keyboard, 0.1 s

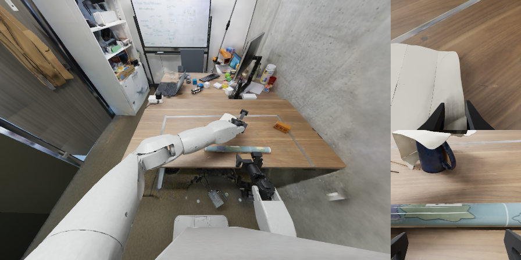R 300 605 296, -1 34 94, 100 3 0, 89. L 311 580 521, 43 65 63, 83 0 -56, 20. Camera 699, 0 78 63, 100 0 0

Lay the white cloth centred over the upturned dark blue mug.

L> d1 r3 z39
